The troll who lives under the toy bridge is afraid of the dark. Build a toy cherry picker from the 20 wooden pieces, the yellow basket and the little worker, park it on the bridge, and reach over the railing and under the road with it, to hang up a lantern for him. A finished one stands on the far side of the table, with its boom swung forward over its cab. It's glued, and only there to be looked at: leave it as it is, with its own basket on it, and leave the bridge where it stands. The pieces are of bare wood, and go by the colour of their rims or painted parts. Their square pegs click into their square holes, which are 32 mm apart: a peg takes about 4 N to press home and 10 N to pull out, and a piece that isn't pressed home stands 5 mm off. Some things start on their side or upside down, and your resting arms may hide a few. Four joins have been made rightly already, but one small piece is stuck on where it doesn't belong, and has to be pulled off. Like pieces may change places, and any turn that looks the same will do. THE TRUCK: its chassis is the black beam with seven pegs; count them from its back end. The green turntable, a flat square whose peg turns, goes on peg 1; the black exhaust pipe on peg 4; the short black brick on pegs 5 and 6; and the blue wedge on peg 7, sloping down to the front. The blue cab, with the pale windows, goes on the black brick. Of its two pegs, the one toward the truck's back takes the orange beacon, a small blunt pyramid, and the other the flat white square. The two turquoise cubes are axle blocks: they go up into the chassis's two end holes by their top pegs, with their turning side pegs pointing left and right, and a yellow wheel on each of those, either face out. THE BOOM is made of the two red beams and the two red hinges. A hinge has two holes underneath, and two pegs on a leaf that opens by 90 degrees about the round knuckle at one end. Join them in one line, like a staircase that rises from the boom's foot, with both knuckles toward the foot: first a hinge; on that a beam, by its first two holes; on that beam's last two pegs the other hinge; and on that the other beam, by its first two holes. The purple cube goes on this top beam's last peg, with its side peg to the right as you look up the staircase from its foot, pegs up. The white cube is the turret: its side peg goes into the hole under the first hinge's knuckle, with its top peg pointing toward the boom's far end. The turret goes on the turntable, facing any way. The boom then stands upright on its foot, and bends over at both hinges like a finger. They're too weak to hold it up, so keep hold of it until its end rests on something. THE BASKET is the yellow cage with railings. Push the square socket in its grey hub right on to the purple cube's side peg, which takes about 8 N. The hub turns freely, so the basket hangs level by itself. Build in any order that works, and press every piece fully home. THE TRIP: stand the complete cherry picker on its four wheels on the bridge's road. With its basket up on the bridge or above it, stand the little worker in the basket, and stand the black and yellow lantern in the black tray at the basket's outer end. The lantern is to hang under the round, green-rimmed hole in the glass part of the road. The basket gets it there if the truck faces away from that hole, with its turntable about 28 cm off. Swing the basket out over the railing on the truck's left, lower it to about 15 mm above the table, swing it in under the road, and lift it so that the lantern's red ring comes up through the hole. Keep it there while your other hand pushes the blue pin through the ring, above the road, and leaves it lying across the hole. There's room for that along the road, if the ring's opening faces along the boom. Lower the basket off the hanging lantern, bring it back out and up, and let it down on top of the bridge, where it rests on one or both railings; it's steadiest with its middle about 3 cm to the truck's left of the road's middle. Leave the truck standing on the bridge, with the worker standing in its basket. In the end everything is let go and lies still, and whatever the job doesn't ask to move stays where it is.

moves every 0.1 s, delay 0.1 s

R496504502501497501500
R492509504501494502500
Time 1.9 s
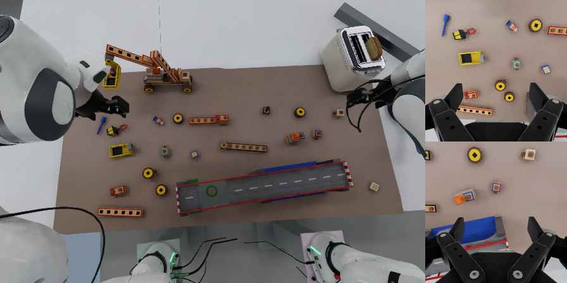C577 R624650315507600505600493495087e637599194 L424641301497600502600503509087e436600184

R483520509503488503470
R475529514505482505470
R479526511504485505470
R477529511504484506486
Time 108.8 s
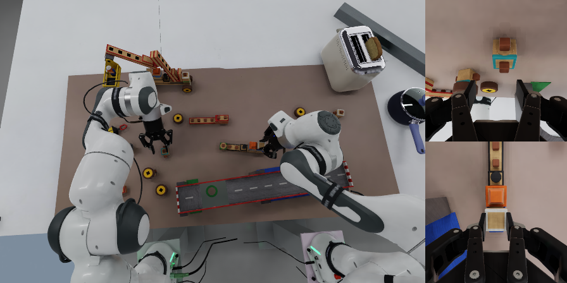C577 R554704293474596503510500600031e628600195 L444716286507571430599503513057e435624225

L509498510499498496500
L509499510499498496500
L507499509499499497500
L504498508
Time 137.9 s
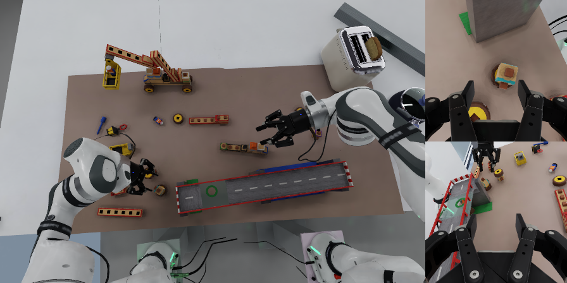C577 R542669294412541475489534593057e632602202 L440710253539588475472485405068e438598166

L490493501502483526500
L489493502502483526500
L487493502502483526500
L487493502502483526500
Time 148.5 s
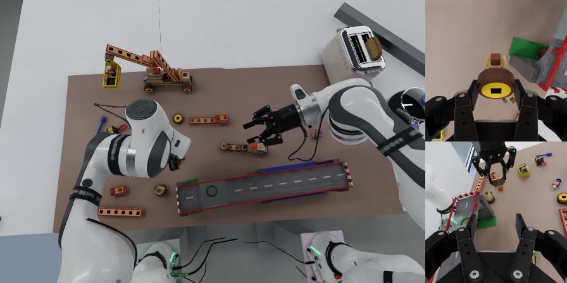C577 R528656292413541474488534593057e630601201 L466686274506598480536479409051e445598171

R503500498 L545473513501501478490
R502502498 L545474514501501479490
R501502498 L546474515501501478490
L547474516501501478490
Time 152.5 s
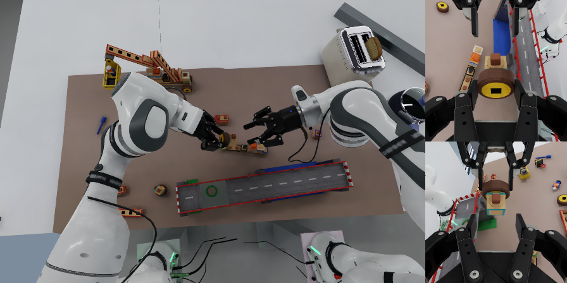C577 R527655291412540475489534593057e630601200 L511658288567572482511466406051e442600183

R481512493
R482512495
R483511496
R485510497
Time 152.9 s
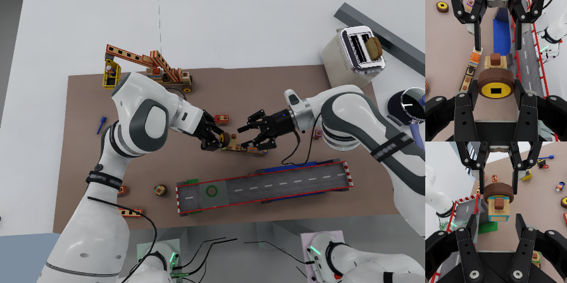C577 R523657289412540475488534593057e629601200 L511658288567572482511466406051e442600183

R486510497
R487509497
R487509497
R488508498
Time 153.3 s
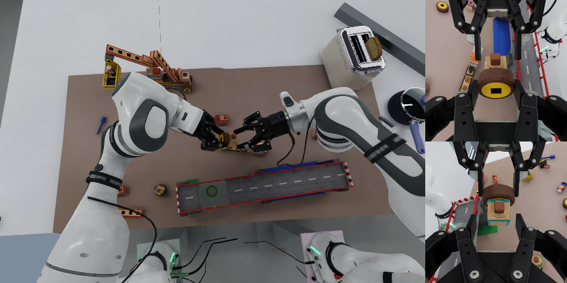C577 R520659288412540475488534593057e628601200 L511658288567572482511466406051e442600183

R489508498
R490507498
R492506499
R493506499
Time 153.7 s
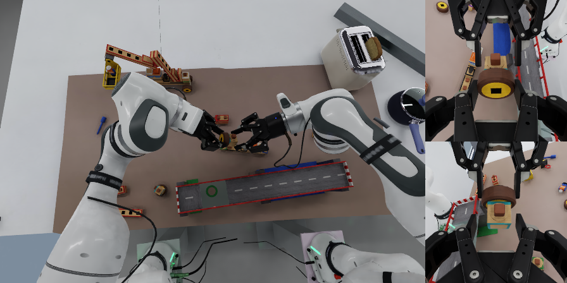C577 R518659287412540475488534593057e628602201 L511658288567572482511466406051e442600183

R494505500
R495505500
R495505500
R495505500
R495504500
R496503500
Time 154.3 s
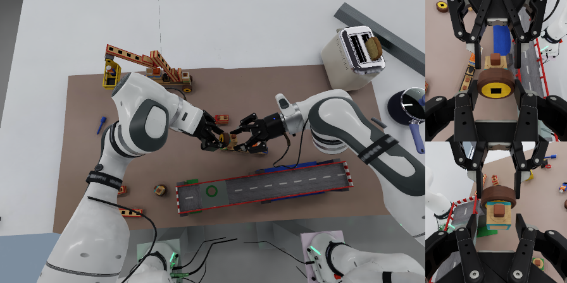C577 R517660287412540474488534593057e627602201 L511658288567572482511466406051e442600183

R498501501
hold
R500498501
R500497501
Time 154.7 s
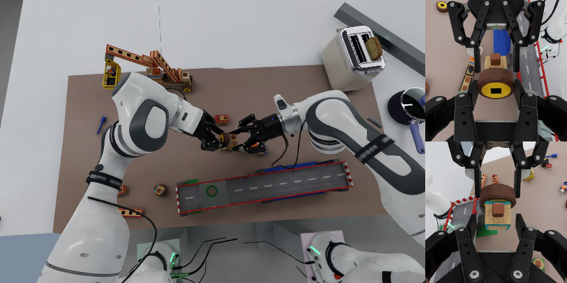C577 R516661287412540474488534593057e627602201 L511658288567572482511466406051e442600183

R500497501
R500498501
hold
hold
hold
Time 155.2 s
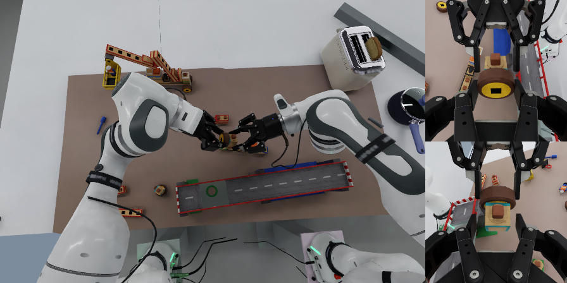C577 R516661287412539474488534593057e627602201 L511658288567572482511466406051e442600183

hold
R501500501499499500460
R502501503499499500460
R502501503499499500460
R502501502499499500460
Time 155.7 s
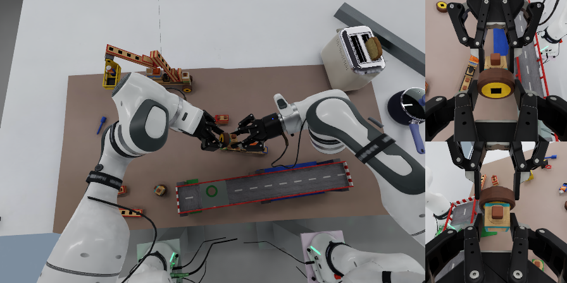C577 R516661288412539474488534593036e627602202 L511658288567572482511466406051e442600183

R502501501499499500468
R502500500499499500468
R502500500500499500468
R502500500
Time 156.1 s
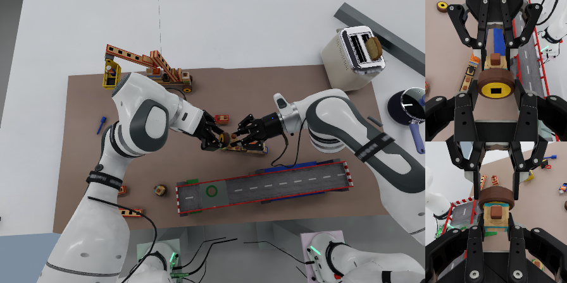C577 R516661288412539474488534593032e627602202 L511658288567572482511466406051e442600183

R502500500
R502500500
R502500500
R502501500
hold
R504502501500500499490 L497499500
R506504501 L494498500500499501490
R509506502500500498490 L492498501
R511507502501500497490 L489498501500498500490
R513509503501500497490 L487498501
R514510503501500496490 L485497502
R516511503501500496490 L484497502500499502490
R517513503501500496490 L482497502500499505490
R518513503501501496490 L481497502500499505490
R518513503501501496490 L481497502500499505490
R519514503501501496490 L479497502500499503490
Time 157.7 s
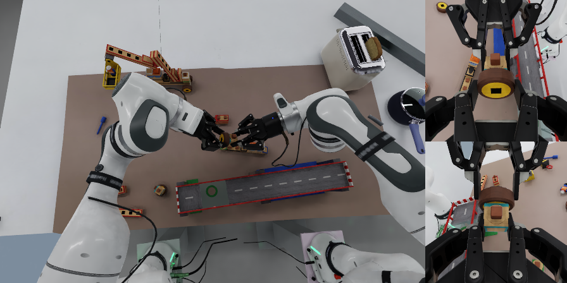C577 R516661288412539473487534593032e627602202 L512658288567572482511466406051e442600183

R520514503501501496490 L479496502501498501490
R521514503501501496490 L478496502
R522514503501501496490 L477495502500499502490
R523513503501501497490 L476494501
R523512502 L476494500
R525512502500501498490 L474492500
R527512501 L472491499499499501490
R522509498 L477492497
R513506492500499499490 L486495496
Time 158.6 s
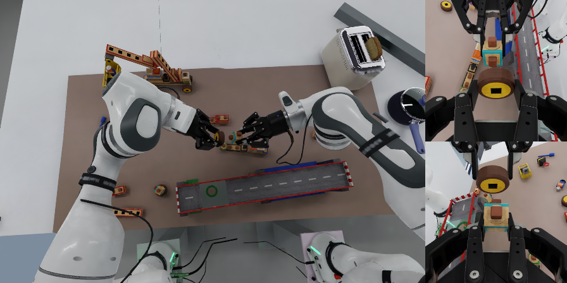C577 R522662291412539474488534593032e628602203 L506656288568572483513466407051e441599182

R506504489 L493497497
R504504488 L495499497
R503504489 L496500498
R503504489 L496500498
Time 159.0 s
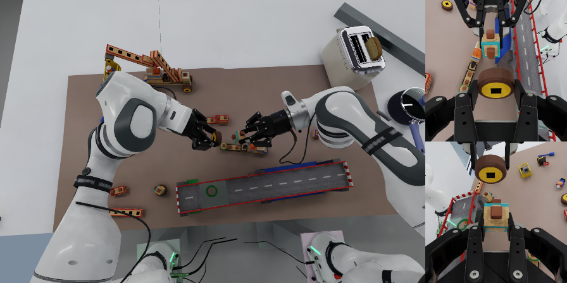C577 R523663291412538473487535593032e628602203 L505655288568572483513466407051e441599181

R503504490 L496500498
R503504490 L496500498
R503504490 L496500499
R502501491 L496500500
R501499493 L498500500
R500498495
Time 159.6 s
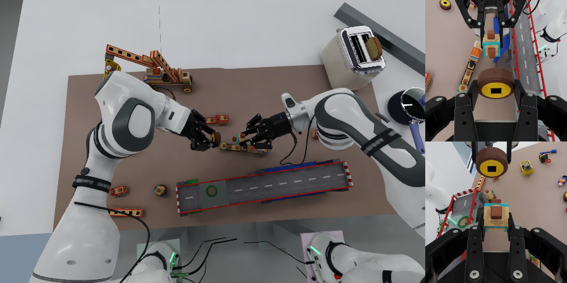C577 R524664289412539473487535593032e629602203 L504655287568571482512466407051e441599181

R499499498
hold
R498502502
R499502503
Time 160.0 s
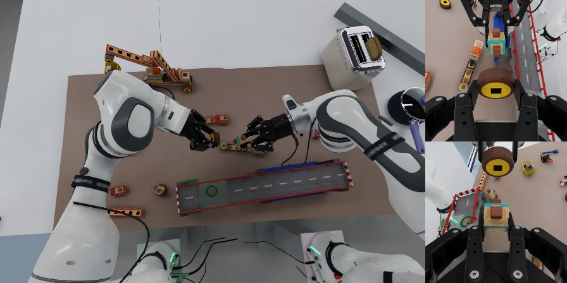C577 R525663287412540473486534593032e629601200 L503655287567572482512466407051e441599181

R499502504
R499501504
R499501503
R498501502
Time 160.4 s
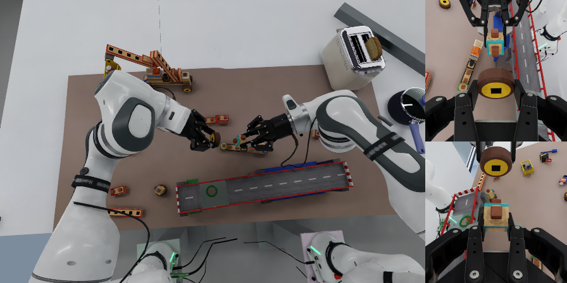C577 R525664288412540473487534593032e629601200 L504655287567572482512466407051e441599181

R498501502
R499501502
R499500502
R499500502
R499500502
R499500502
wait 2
R499499502
R499499502
R499498502
R499499501
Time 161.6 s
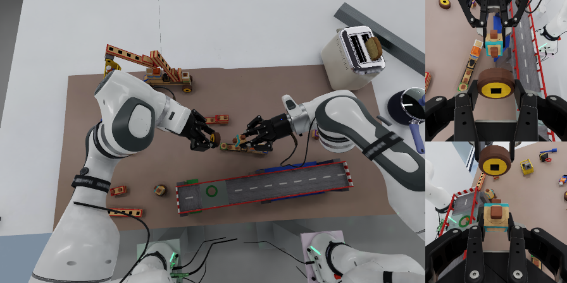C577 R524664288412540473487534593032e629602201 L504655287567572482512466407051e441599181

hold
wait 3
R501494500 L499498501
R501489500500501500490 L498495500499498500490
R511488505501503499490 L493496496495494502490
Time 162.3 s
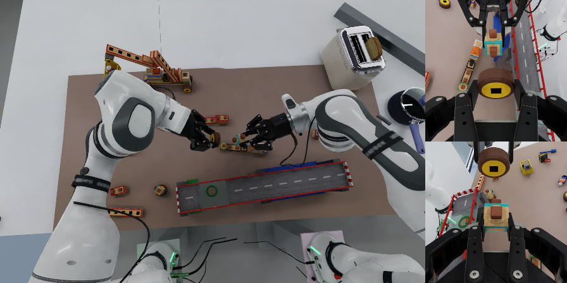C577 R524664288412540473487534593032e629602201 L504655287567572482512466407051e441599181

R521489508502505498490 L488497492492489503490
R534498513503508496490 L484501488491487504490
R542505514503510494490 L482504483490486505490
R547511513503512494490 L481507479491486505490
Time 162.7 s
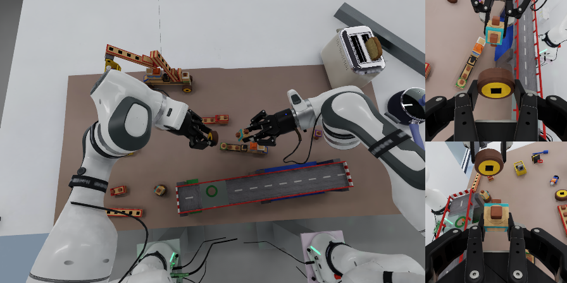C577 R528662293412542478492533594032e630601201 L501655288567572483522459412051e441599181

R549516510503512493490 L480509475491486506490
R550518508503512493490 L479509474491485506490
R550519507504512493490 L479510475491485506490
R539513502503509495490 L483507478494488505490
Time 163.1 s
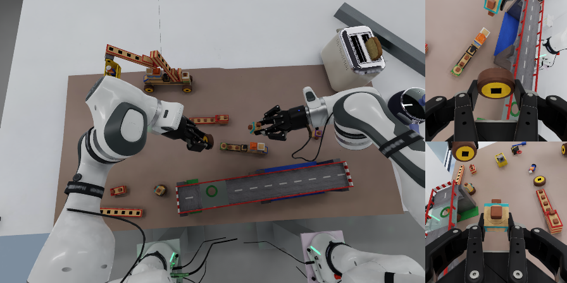C577 R539666300412547488504532595032e632600199 L498658286566573484534452419051e441599178

R539513501503509495490 L482508479495488505490
R540515503504509495490 L482509480494487505490
R545518506504510494490 L480510480493485506490
R538514502504507495490 L483509482495488505490
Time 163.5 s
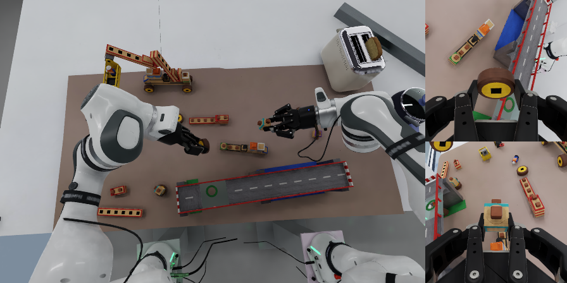C577 R548670305414551497515530594032e633600196 L494660282565574484544446428051e442598174

R539514502504507495490 L482509482495488505490
R541515503505508494490 L482509481495487506490
R546517506505510494490 L480511480493485506490
R538513501505507495490 L483508482496488505490
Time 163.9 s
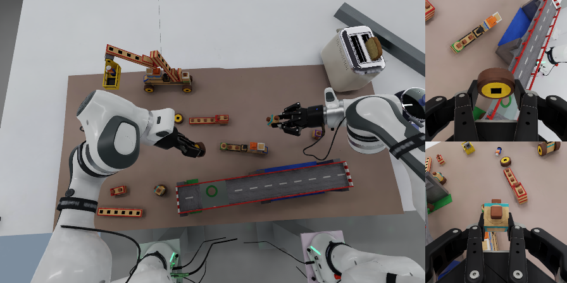C577 R560676311417556507526527593032e635599196 L490662280563576485555442440051e442598171

R539513500504507495490 L483509482495488505490
R541514502505508494490 L482510481495487506490
R545517505505509493490 L480511480493485507490
R537513500504507495490 L483509482495488505490
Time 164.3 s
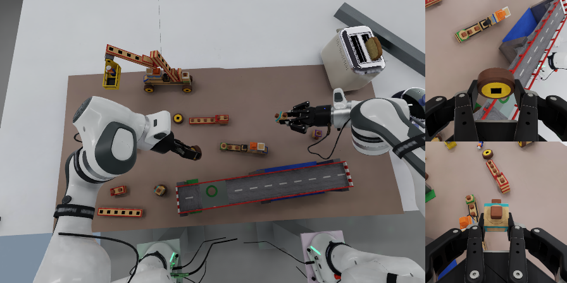C577 R570680316421559516536523590032e636599195 L486665277562577486564440451051e443598168

R538514500504507495490 L483509482495488505490
R540515502504508494490 L482510482495487506490
R545517505505509493490 L480511480494485507490
R537513501504506495490 L483509482496488505490
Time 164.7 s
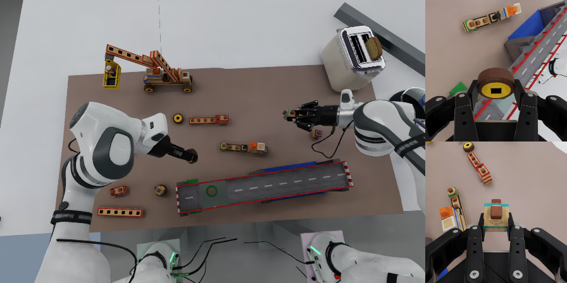C577 R580685321426562525545519587032e637599195 L483667275560579487571440463051e444598165

R538514501504506495490 L483509481495487505490
R540516504504507494490 L482510481494486506490
R544519508504509493490 L480511480493485507490
R535516504503507495490 L484509482495488506490
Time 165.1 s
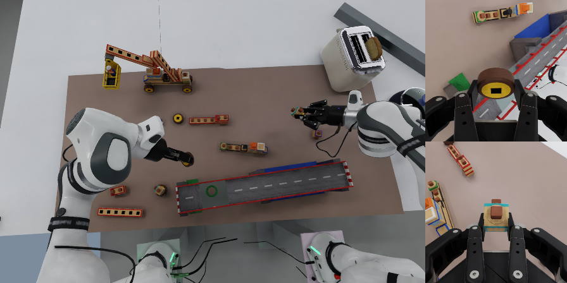C577 R590689325432565533554515583032e637599195 L479669272558580487577441477051e445598162

R535518505503507495490 L484509482495488505490
R538520508503507494490 L483510481495487506490
R543523512504509494490 L480512480493485506490
R534519508503507495490 L483510482495488505490
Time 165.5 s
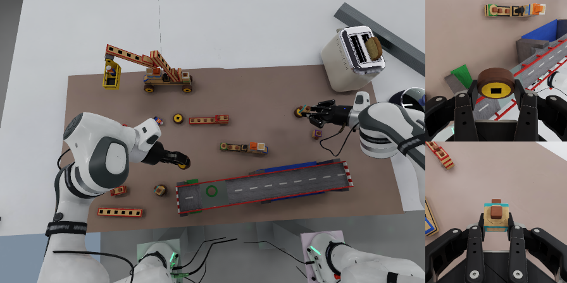C577 R600693329438568540561510578032e638599196 L476672270556582487581442490051e445598161

R535520509503507496490 L483510481495487506490
R536520511503508496490 L482511479494486506490
R538519513504509496490 L481511478493485507490
R536518512504508496490 L477514476491482508490
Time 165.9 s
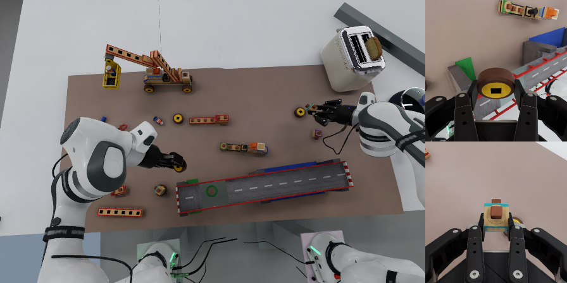C577 R610698333446571546568505573032e638600199 L472674267554583487584446504051e446598159

R531516511504507497490 L475516474489480509490
R521510507503505498490 L473517472487478509490
R513505504502503499490 L473518471487477509490
R507502502 L473521470486477509490
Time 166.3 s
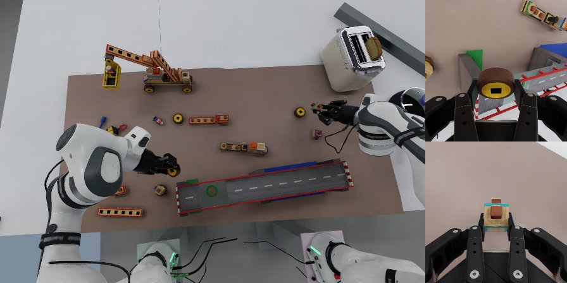C577 R618703336452572550573501568032e638601202 L465678264551585486584454527051e448599157

R505500501 L473523469486477509490
R505500501 L474529469486477509490
R505501500 L474533469485477509490
R504501500 L474537470486477510490
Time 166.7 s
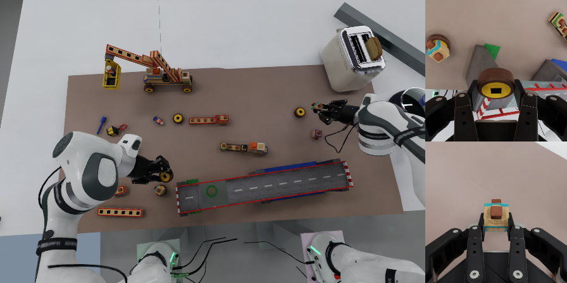C577 R618703336452572551574501568032e638601202 L458685259548586483579466552051e449599156

R503501499 L474540471486477510490
R501501499 L475540473487478510490
R499501498 L477537474488480509490
R499501498 L480531478490483508490
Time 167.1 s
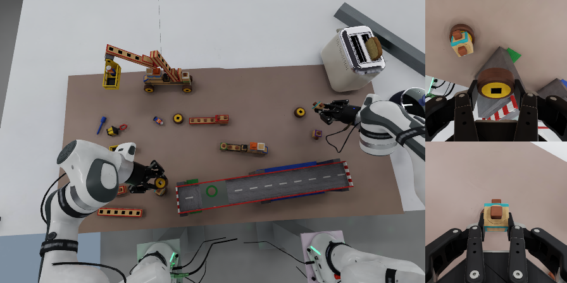C577 R620703337452571552574500567032e639601202 L452694253546587480569480570051e450599156

R499501498 L483527482492486506490
L486523485494489505490
L488521487495491505490
L490519488496493504490
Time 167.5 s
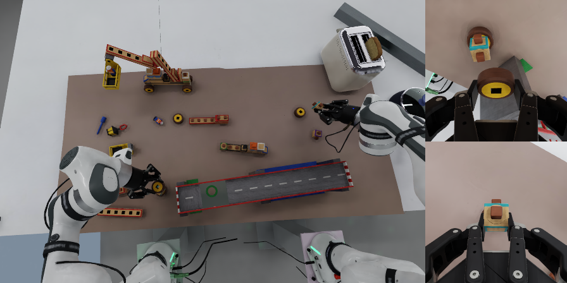C577 R619703337452571552574500568032e639601203 L447702249544587479558491581051e451599157

L491518489496494504490
L492515491497495503490
L493515492497496502490
L493515492497496502490
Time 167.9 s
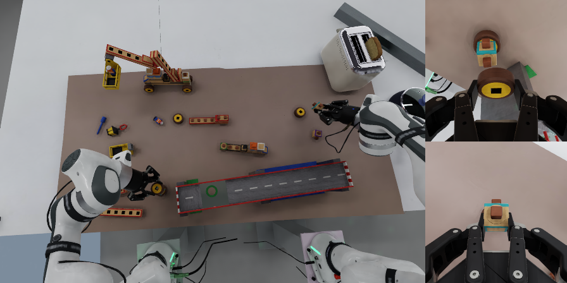C577 R619703336452571552574500568032e639601203 L446705248543588478554494584051e451599157

L493517493497496502490
L494515493498497502490
L494513494498498502490
L495510494
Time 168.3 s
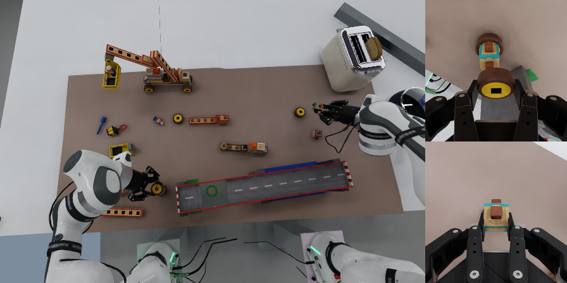C577 R619703336452571552574500568032e639601203 L445707247543588478552496585051e451599158

L495508494
L495508494
L495507494
L496506495
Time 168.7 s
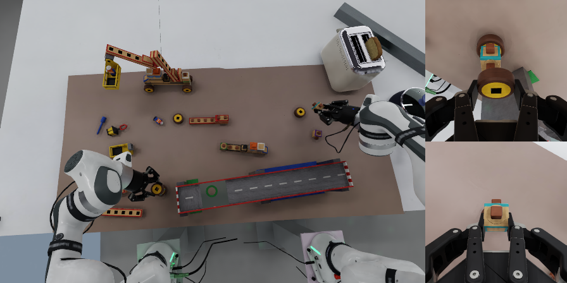C577 R619703336452571552574500568032e639601203 L445708247542588477552497586051e451599158

L497504496
L499502498
hold
hold
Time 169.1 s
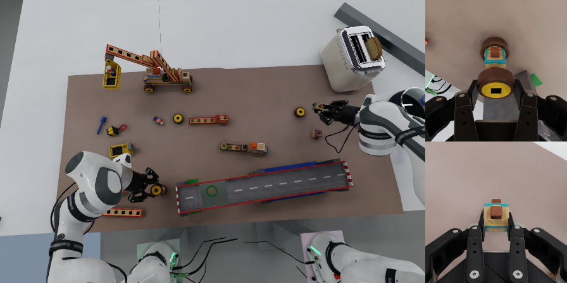C577 R619703336452571552574500568032e639601202 L444710246542588477551499586051e452599159

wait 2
L500500499501500498490
L500501498500501497490
L500502498500501497490
L501502499501501497490
L501501500501501497490
L501501500
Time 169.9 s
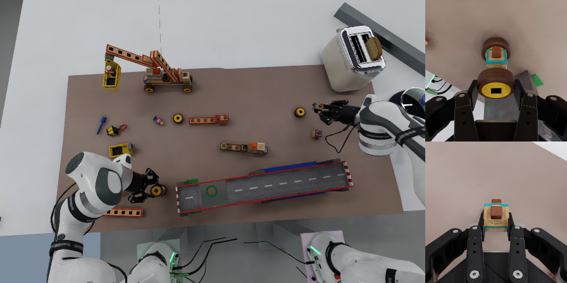C577 R619703336452571552574500568032e639601202 L444711245542588477551499586051e452599159

hold
hold
hold
L502500502
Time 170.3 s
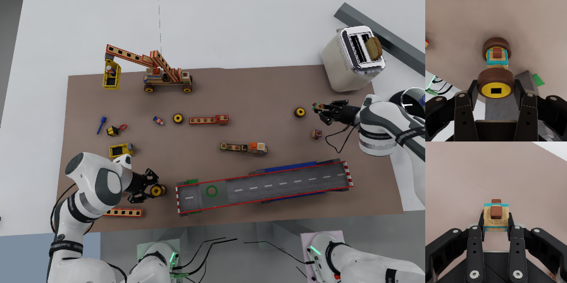C577 R619703336452571552574500568032e639601202 L443711245542588477552498586051e451599159

L503500502
L503500502
L504500502
L504500502
L503500502
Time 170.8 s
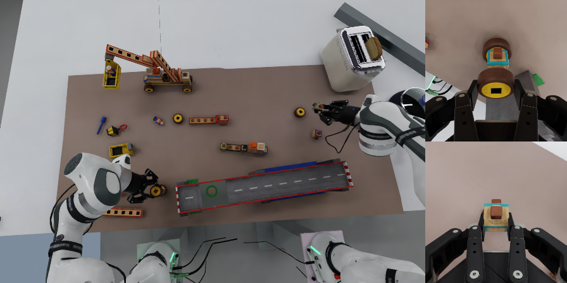C577 R619703336452571552574500568032e639601202 L443711245543587477552497586051e451599159

L502500502
L501499502
hold
hold
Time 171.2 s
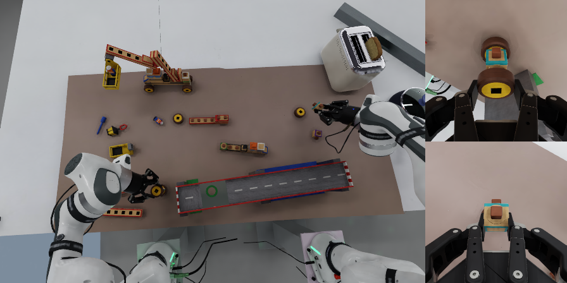C577 R619703336452571552574500568032e639601202 L444711245544587477551497586051e451599159

hold
hold
L501499502
L501499502
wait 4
L500501499
hold
L500501499
hold
L500502499
L500502499
L500502499
L500502499
L500502499
L500502498
L500503498
L500503498
L500503498
L500503498
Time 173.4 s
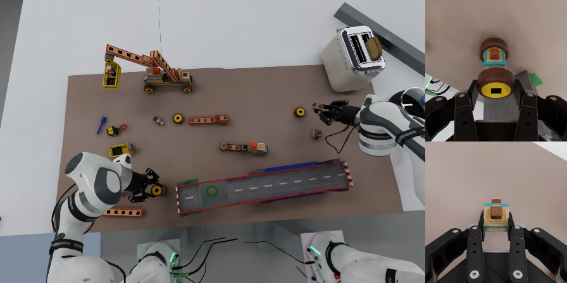C577 R619703336452571552574500568032e639601202 L444711246544587477551496586051e450599160

L500503498
L500503498
L500502498
L500501498
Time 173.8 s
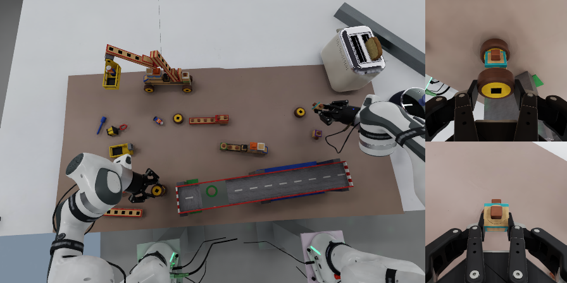C577 R619703336452571552574500568032e639601202 L444712245544587477551497586051e450599160

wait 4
L500502500
L500503500
L500505500
L500506500
L500507499
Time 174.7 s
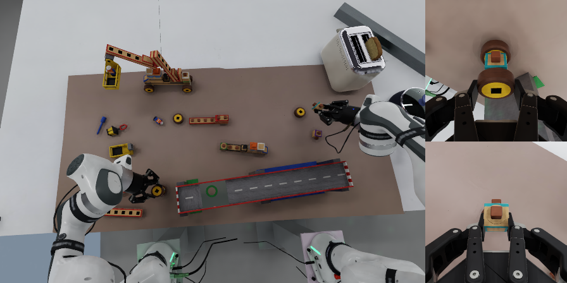C577 R619703336452571552574500568032e639601202 L444713245544587477551497586051e450599160

L500508498499501500490
L499510497
L499511497
L499511497
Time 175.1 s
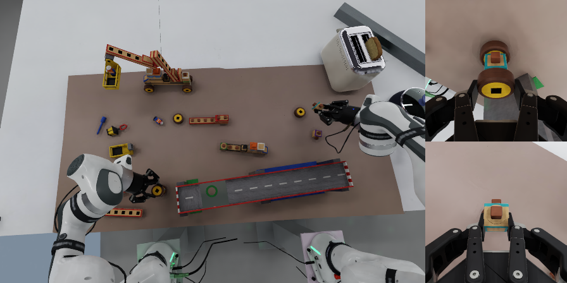C577 R619703336452571552574500568032e639601202 L444714245544587478551497586051e450599160

L499511496
L499510496
L499510496499501501490
L499510496
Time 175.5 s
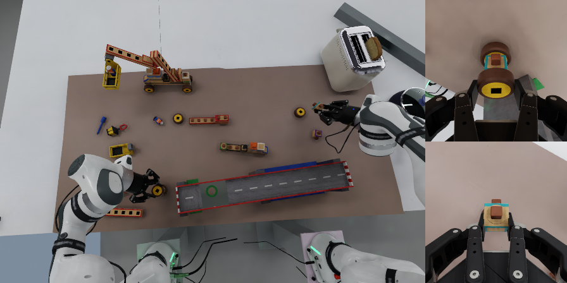C577 R619703336452571552574500568032e639601202 L444714245544587478550497586051e450599161

L499510496
L499510496
L499510496
L499507497
L500504498
L500502498
L500500499499501500490
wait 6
L501494499
L501488499
L505471503502503500490
L508454507504504500490
L513437511507506500490
L517425513510508500490
